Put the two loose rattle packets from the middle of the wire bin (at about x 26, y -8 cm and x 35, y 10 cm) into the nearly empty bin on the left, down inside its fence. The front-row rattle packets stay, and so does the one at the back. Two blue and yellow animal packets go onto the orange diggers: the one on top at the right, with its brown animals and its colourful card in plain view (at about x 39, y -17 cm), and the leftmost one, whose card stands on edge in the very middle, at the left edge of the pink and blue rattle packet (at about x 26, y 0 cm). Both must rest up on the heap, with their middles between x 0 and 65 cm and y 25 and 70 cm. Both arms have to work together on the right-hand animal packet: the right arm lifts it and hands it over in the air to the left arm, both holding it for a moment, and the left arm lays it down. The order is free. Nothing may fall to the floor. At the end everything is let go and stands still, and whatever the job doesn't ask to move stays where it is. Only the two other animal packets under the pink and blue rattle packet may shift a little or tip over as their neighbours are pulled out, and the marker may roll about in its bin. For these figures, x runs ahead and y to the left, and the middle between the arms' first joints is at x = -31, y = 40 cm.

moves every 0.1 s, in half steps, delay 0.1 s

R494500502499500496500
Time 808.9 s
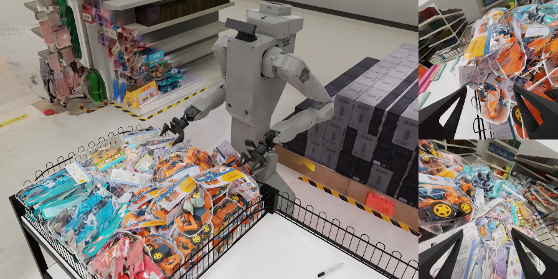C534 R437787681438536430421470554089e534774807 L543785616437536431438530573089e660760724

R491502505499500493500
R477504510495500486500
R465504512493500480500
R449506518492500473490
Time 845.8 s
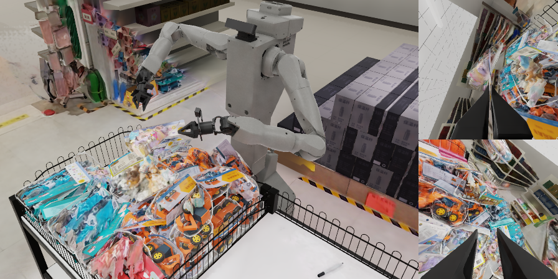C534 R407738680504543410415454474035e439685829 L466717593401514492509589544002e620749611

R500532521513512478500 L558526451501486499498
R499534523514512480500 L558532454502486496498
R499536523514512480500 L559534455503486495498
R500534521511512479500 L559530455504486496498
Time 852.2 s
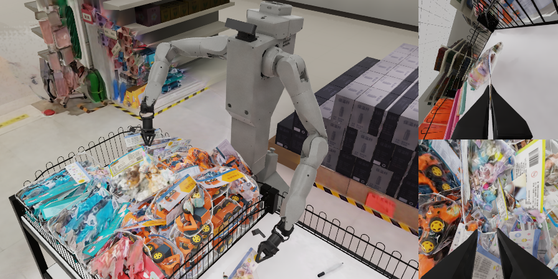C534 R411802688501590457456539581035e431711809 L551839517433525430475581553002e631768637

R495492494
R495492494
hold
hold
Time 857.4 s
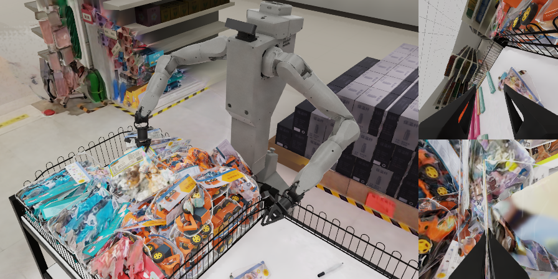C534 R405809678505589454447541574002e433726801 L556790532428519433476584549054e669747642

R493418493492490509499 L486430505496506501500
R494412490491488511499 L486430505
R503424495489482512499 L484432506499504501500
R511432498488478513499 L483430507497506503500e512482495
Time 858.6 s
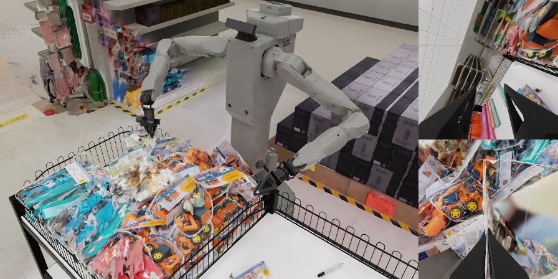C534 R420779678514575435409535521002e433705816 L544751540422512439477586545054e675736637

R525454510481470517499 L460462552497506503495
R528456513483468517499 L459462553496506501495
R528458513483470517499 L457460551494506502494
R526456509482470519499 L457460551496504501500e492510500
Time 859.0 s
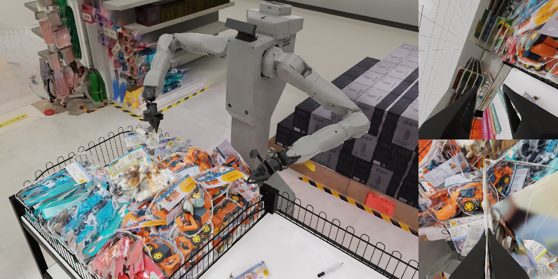C534 R426771680521568430403526496002e434699819 L537744549420510441478587544048e675736637

R528460502482468519499 L459462553497504503500
R529466493483468517499 L457454551496506504500
R531472475481468517499 L459456550496506504500
R532476461481468517499 L457460551494506502500
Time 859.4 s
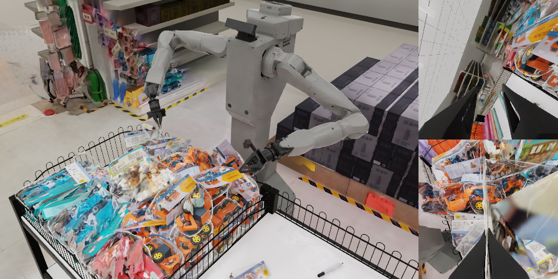C534 R432766681529564429405512472002e434698820 L529737559418508443479588543047e674736635

R536480447479468516499 L457458551494506502494
R535482440479468516499 L457456551496504504494
R533482438478468517499 L459454550496504504495
R532482440479468516499 L457454551496506504500
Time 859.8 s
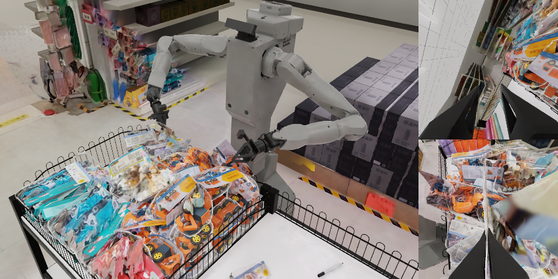C534 R441765671540560430414498449002e432706814 L521729569416505445479589541041e670738633

R533484441478468514499 L459456547496506504500
R535484440478468514499e494562449 L459456547496504504500
R536484438479468516499e496562445 L467462538496504504500
R537488440479468516499 L473466532497504503500
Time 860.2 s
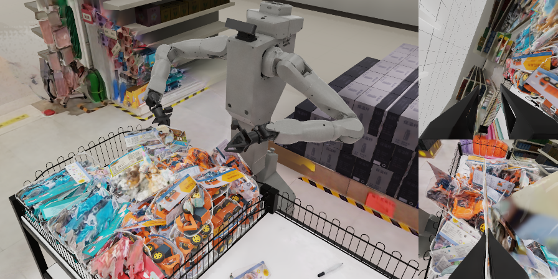C534 R447763661549556433430481432002e431716804 L514722578414503448479589539040e666740630

R537488443481468514499 L482478519
R536486441479468513499 L488488513
R525486435478472514499 L495494507
R521492433478472514499 L498498504
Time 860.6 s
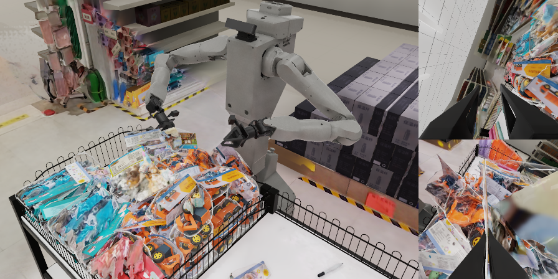C534 R455764651559555440450466420002e430726792 L512719581414502449479590539040e664741628

R515508433482474513499 L497502503
R510516430484476512499
R504520427484478509499
R503520428485480508499e513544419
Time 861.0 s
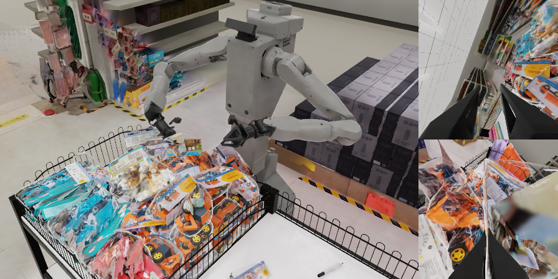C534 R458770640564555447469455416002e430734778 L512719581414502449479590539040e664741628

R501508451488488505499e510530448
R504508459490492504499
R503512465491490502499
R491512468493494504499
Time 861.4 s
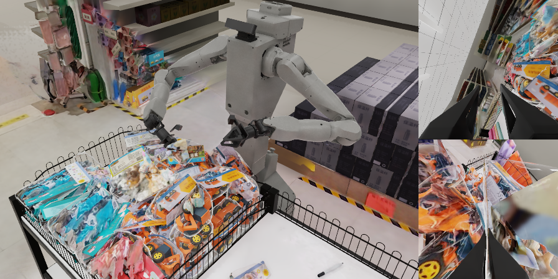C534 R459775633567555451479451416002e432739768 L512719581414502449479590539040e664741628

R493508474493498501499
R501504477493498498499
R500508482
R497502487496500501499
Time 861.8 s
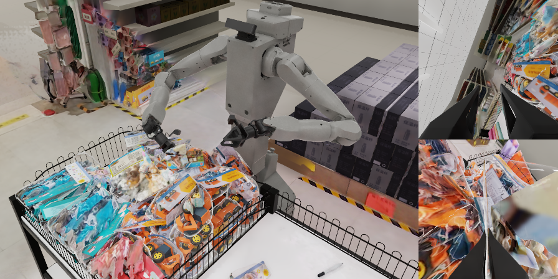C534 R459780629568555451481449416002e433741764 L512719581414502449479590539040e664741628

R494500490
R496498490
R498502489
R498502491
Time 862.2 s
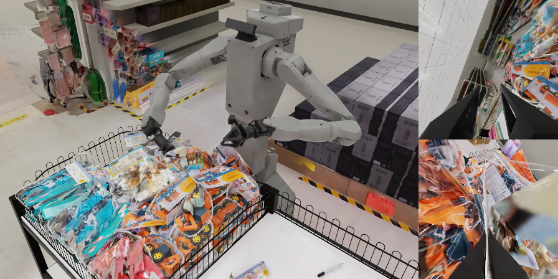C534 R458781629567555451482448416002e434742763 L512719581414502449479590539040e664741628

R498502491
R499502493
R499500493
R499498493
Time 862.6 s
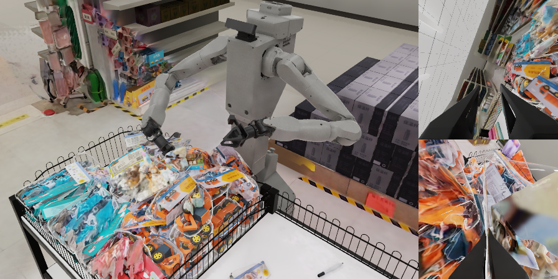C534 R458781628568555451482448417002e434742762 L512719581414502449479590539040e664741628

R498496494
R498496494
R499498496
R499498496
R499496496
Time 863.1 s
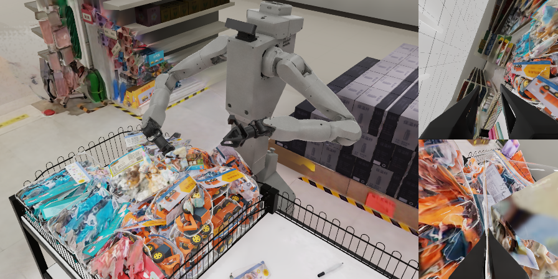C534 R459782628568555451482448417002e434742762 L512719581414502449479590539040e664741628

R499498496
hold
R499498499499500499535
R499498499499500499535
R500502503501498501526
R501506510504498502507
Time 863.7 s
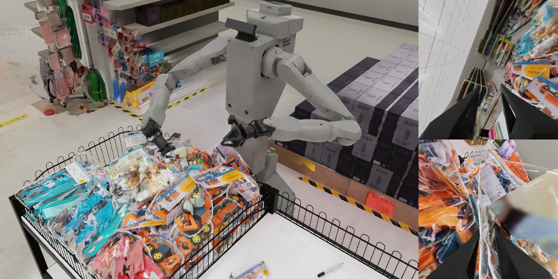C534 R458781626567553449480446418034e434742762 L512719581414502449479590539040e664741628

R498504507
R498504504
hold
R493494507
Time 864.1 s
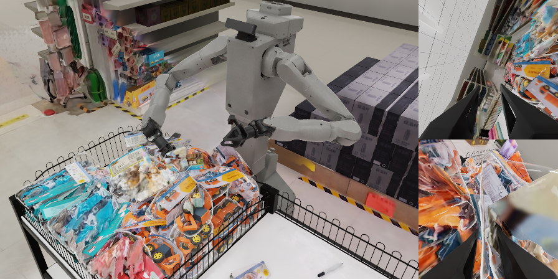C534 R458781626568553449481446418035e434742762 L512719581414502449479590539040e664741628

R485488513
R470476524
R454466533
R444462539501506499500
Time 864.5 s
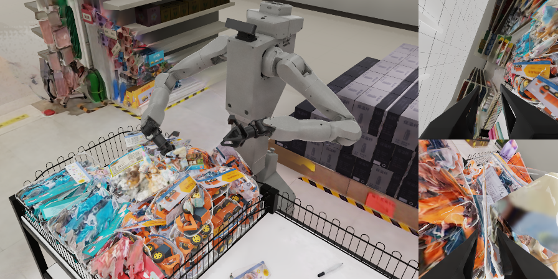C534 R455778630568553450481447417035e433740765 L512719581414502449479590539040e664741628

R442462541503510495500
R449472548508518488500
R450480552511524482500
R453486558513528478500
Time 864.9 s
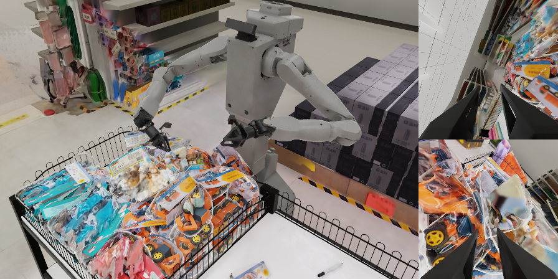C534 R444769638567549444467452419035e430735775 L512719581414502449479590539040e664741628

R451490560514530477500
R454490560516530475500e507482571
R456490558516530475500e509480570
R457490557514530477500
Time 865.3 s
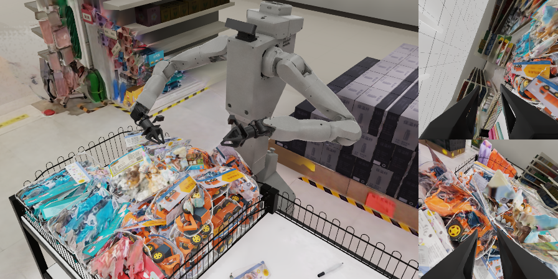C534 R435765648562543435443467425035e431730788 L512719581414502449479590539040e664741628

R457494560515530478500
R456496556515530478500
R455496548514530477500
R459510529514530477500
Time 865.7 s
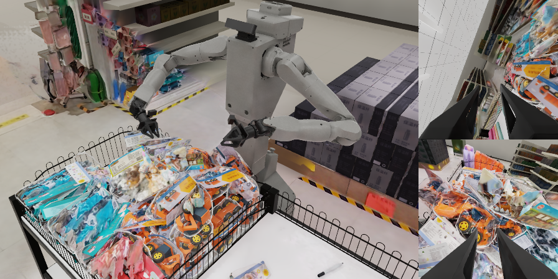C534 R426763658554540426424485436035e432725798 L512719581414502449479590539040e664741628

R462526515514528477500
R463536501514530477500
R465542491513530475500
R467544490513530475500
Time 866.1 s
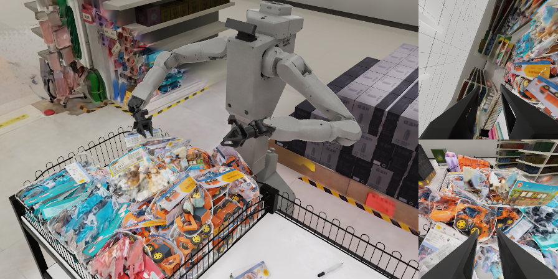C534 R417768659544539419412504453035e433724802 L512719581414502449479590539040e664741628

R467542490513530475500
R468540491513528475500e515532492
R465538491513528475500e515534490
R469538493514528474500
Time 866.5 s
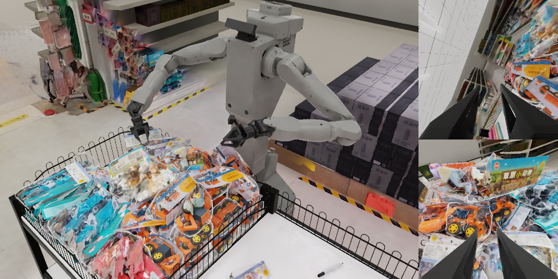C534 R409774656533540414406522474035e434728801 L512719581414502449479590539040e664741628

R473538497516528473500
R472530498516526473500
R469524498517526474500
R466520498516526475500
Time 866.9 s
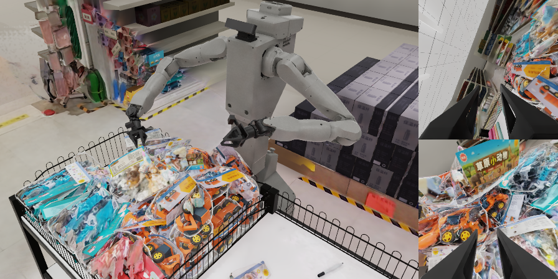C534 R404781656525545414410542496035e436732799 L512719581414502449479590539040e664741628

R467518500514526474500
R470524500516526473500
R472526501516524473500
R472524498516524473500
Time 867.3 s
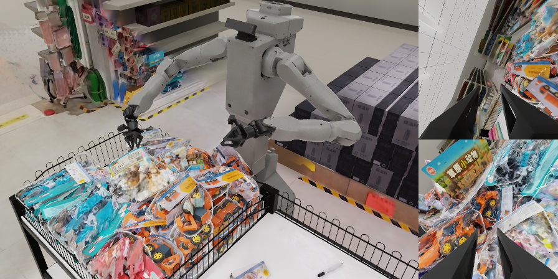C534 R397784656518550415420558517035e437735797 L512719581414502449479590539040e664741628

R470522497516526473500
R470522497514526474500
R473524497514524474500
R473526500516524473500
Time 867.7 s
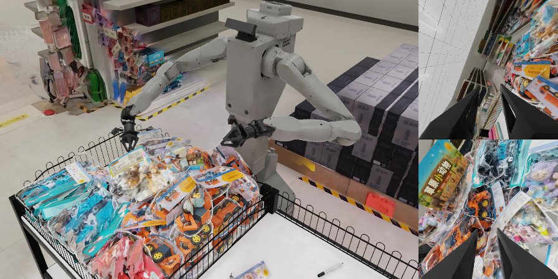C534 R390788656512556418437568538035e438738793 L512719581414502449479590539040e664741628

R472522498516526473500
R479528489514524474500e495506470
R486534481511522477500e492504467
R488518484506512486500
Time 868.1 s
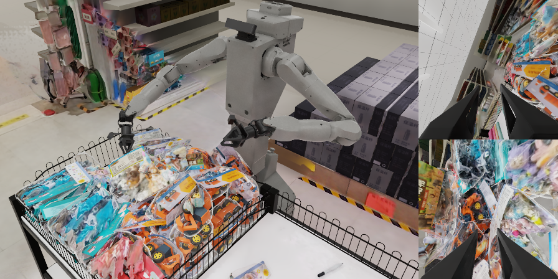C534 R386796656509564424459572555035e438741788 L512719581414502449479590539040e664741628

R493510483502508493500
R499516484503508492500
R501520486505508493500
R504516486503506495500e495500486
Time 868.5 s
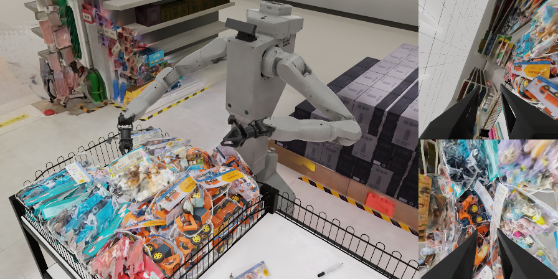C534 R385799654508566425466573560035e438743785 L512719581414502449479590539040e664741628

R504512486503504495500e494498487
R496508490502504496500
R491506492502506496500
R498510491502506496500
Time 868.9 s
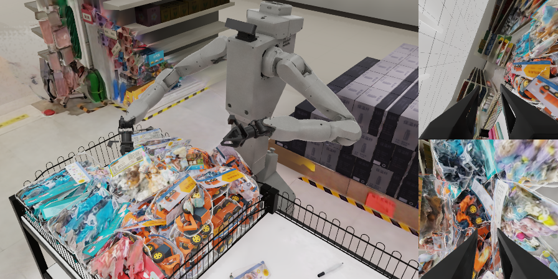C534 R385802652508566426470573562035e438743782 L512719581414502449479590539040e664741628

R499508493
R503504492
hold
hold
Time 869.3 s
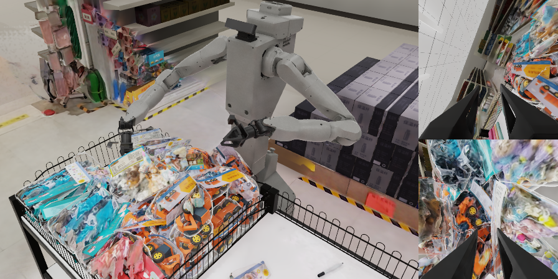C534 R385803651508567426472573562035e438744781 L512719581414502449479590539040e664741628

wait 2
R496508498501498499500
R492520500501496499500
R487540488499492499500
R486562478499488499500
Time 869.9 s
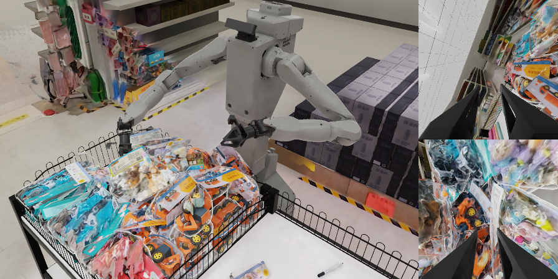C534 R383805650510566426471573561035e438745777 L512719581414502449479590539040e664741628

R489560475501490499500
R502546458
R509538444e498504438
R507528451e494496452
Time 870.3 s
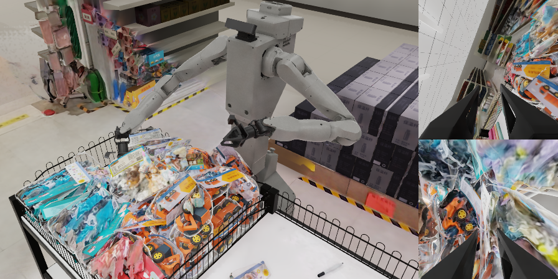C534 R382818644513567427468573561035e439748767 L512719581414502449479590539040e664741628

R503514468
R494500478
R495504494499502501465
R497504500500502500465
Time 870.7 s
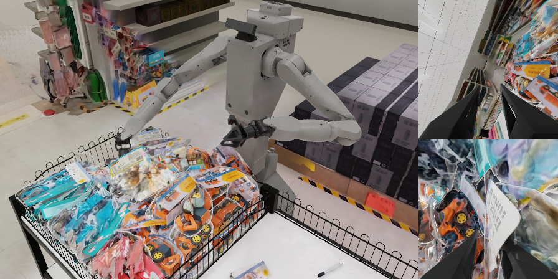C534 R384820638514566426468573560022e438747761 L512719581414502449479590539040e664741628

R501502501500500500479e489488502
Re489486502
hold
R496496501
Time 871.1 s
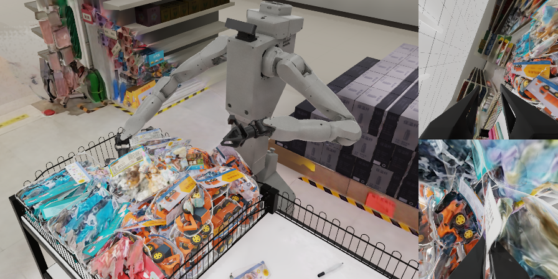C534 R382820640512567427468572561002e437746761 L512719581414502449479590539040e664741628

R504498502
R503494503
R498482507
R494472511
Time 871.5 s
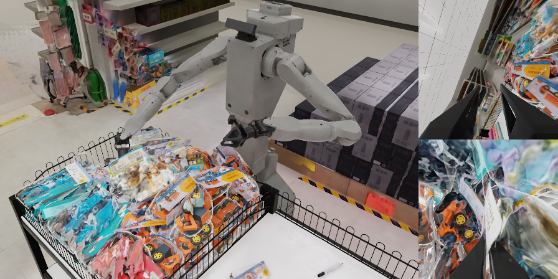C534 R384820639514567427468573561002e436745762 L512719581414502449479590539040e664741628

R483450520e477468537
R479432527499502501499e473460548
R473438521
R475434520496506504499
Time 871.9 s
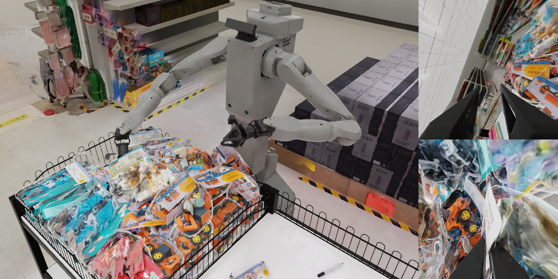C534 R382811644514567427468573561002e434741768 L512719581414502449479590539040e664741628

R483434520494506502499
R492428518493504501499
R491432526494506502499 L497498503
R491434535496508504499 L497498505
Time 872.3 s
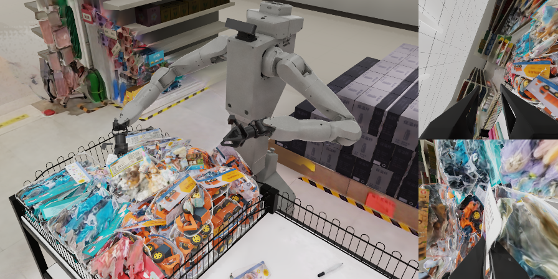C534 R380797646510564424470575559002e432736777 L511719581414502449479590539040e664741628

R491436538494508502499 L495498507
R496440544493510504499e509486567 L483496520499502501500
R507442547491512505499e517488576 L471494534
R518452553490514504499e519484585 L466490541497502503500
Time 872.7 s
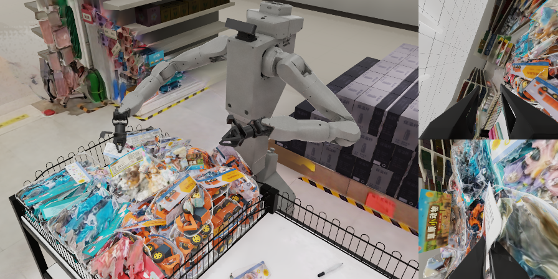C534 R377782652501559419471578556002e432732789 L509721585414503449480590539040e661743628

R529458560491512502499 L461484546
R525464564494512502499 L455484551497502503500
R518456559493512504499e518464578 L450484555
R513444553491514505499e520464573 L452478554496504504500
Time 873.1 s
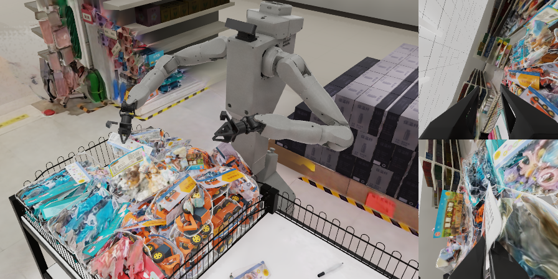C534 R382774663494554416474580553002e435727803 L500720595413502450480591538040e652749627

R515446556490516504499e520456576 L452480554496502504500
R532452560491514502499e518440580 L452482554
R533452564491514502499e519430582 L450482555498504504500
R527442570490516504499e529440584 L450480555498504504500e430544512
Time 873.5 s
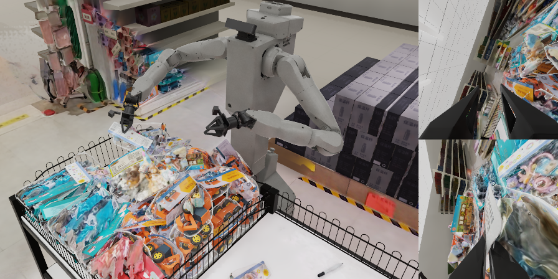C534 R383765670486549414476583551002e438721813 L490719606412500452480591536040e641756627

R527432570487518506499e540456585 L453484553e430544517
R533422573484520506499e556472590 L451486557500502506500
R539416583483522505499e578496597 L448488562
R543408593481524506499e602530599 L452484551497502503500
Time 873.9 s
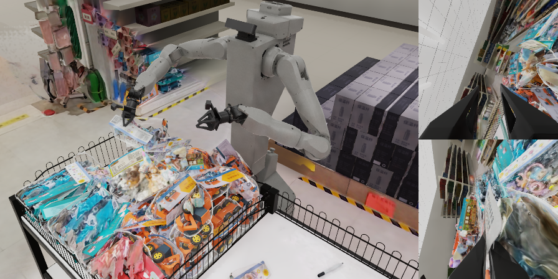C534 R384758675480544413476584548002e441719820 L481717618411499454480591535040e628763629

R547392589480526507499e617558592 L449482551e425536527
R550380586478528509499e630582583 L450486550497502503500e424542538
R548394581483526507499e626594570 L467490535
R546390582483528507499e631606557 L468500539
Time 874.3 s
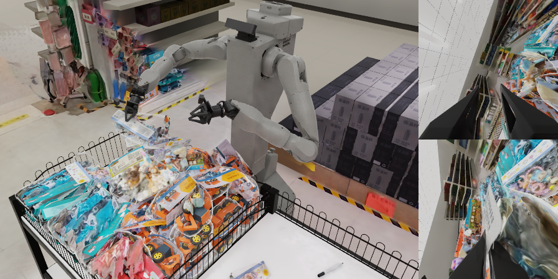C534 R387750678476539411477586545002e447723824 L472713628411495456478592533040e615769632

R550388562483528507499e620610535 L462498542500502500500e447528537
R553390538484528506499e601610512 L450492550e430534551
R557400513486524505499e577602487 L448486562500504503500
R556402488484518503499e550590466 L448492565500504503500
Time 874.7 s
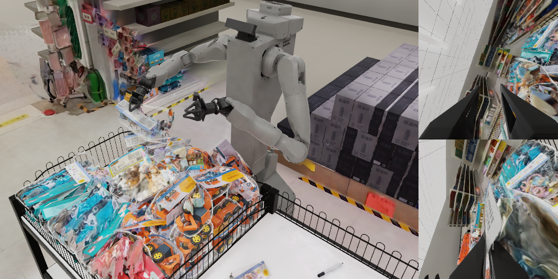C534 R393737683464534413479588543002e458736826 L464714637410496456480592533040e604774640

R553406466484512503499e524576449 L450490552e433526560
R545416457484508503499 L451488544497500503500e433530575
R535426458488508505499 L447488558e431530582
R532430461491508505499e488540438 L445500570503506500500
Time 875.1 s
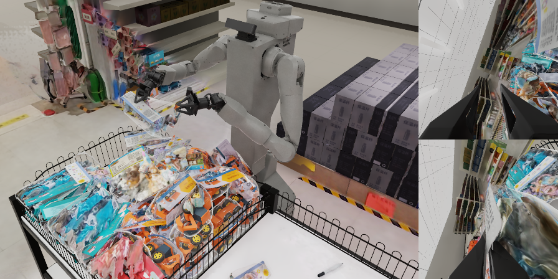C534 R402723677456527414482591538002e462748818 L455711646410493457478593530040e592778648

R534428459491506505499e488544430 L450498561
R523446472489504502499 L471494531e468516566
R524456473490502501499 L479492516499500501500e477518577
R521464479 L484498515
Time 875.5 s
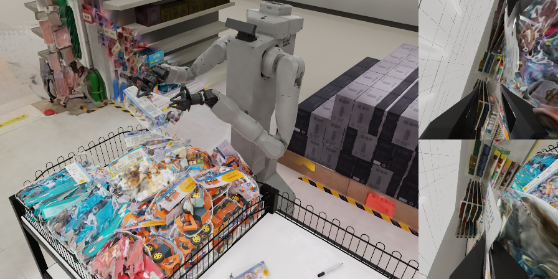C534 R406713673452523416481592536002e460753809 L448710653410492458478593529040e583780659

R521456476494502502499 L481508533
R521458479493502504499e485510465 L483504520e486506545
R512474487e494510476 L491498505e492502518
R511480488 L493494504
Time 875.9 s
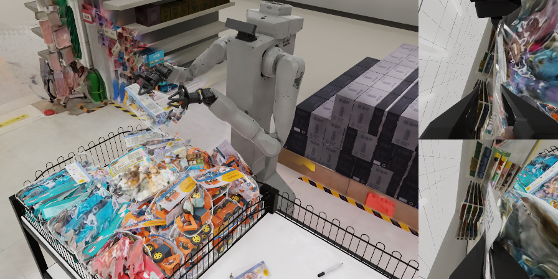C534 R409707669450521416481592534002e458753805 L445710658409493459478593531040e580782666

R512484487 L492504512500502500500
R509484489e489496491 L496504501e500500497
R506484492497500503499 L497502500e501502516
R509488492 L499500499
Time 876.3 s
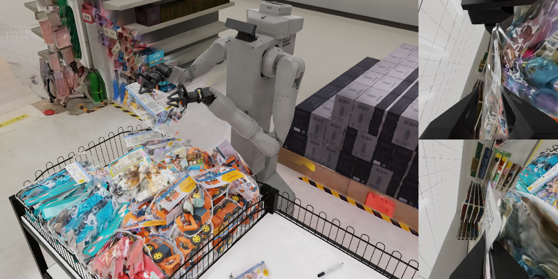C534 R409706668450520416481592534002e457754803 L444711660409493460480593531040e579782668

R512486489496502501499 L499502501
R513482488 L497502503
R511480488e481486493 L496502501
R509482489e480482499 L497502500
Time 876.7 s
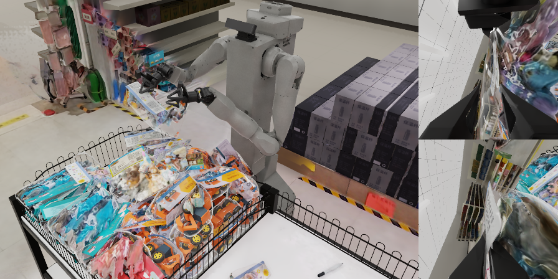C534 R411704667448519417481593533002e456753802 L444711661409493460479593531040e579782669

R507488493
R506490495
R506494495
R506496495
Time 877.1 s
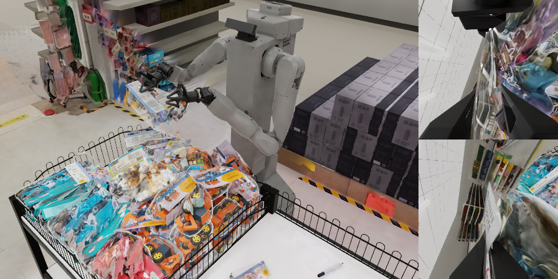C534 R411703666448519416481592533002e454752802 L444711661409493460479593531040e579782669

R504496496
R504496496
R504496496
R503496497
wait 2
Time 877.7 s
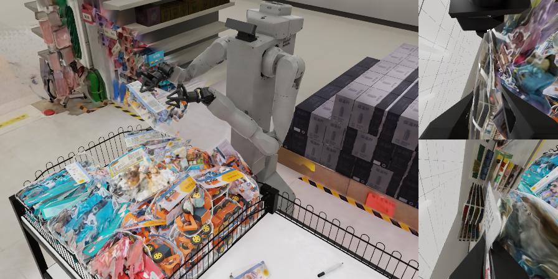C534 R412703666449518416480593532002e454752802 L444711661409493460479593531040e578782669

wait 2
L490496495499502499500
L479494492
L460492482499500496500e461494519
L450486477e449490521
L461486486
